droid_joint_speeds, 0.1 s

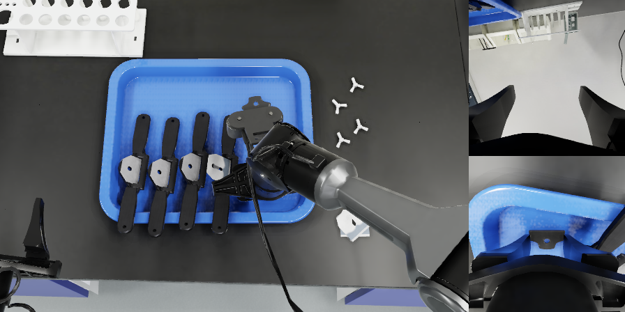R joints 48 110 -70 -3 50 39, 261 -43 18, 14 3 -99, -18 98 1, 42. L joints -2 2 0 -3 11 8, 184 298 166, 100 -9 -3, 9 99 12, 86. Camera -3 0 846, 35 0 -94, 1 -100 0

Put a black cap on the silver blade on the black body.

[-0.08, -0.24, 0.14, 0.24, -0.27, -0.80, 0.56, 0.00, 0.00, 0.00, 0.00, 0.00, 0.00, 0.00]
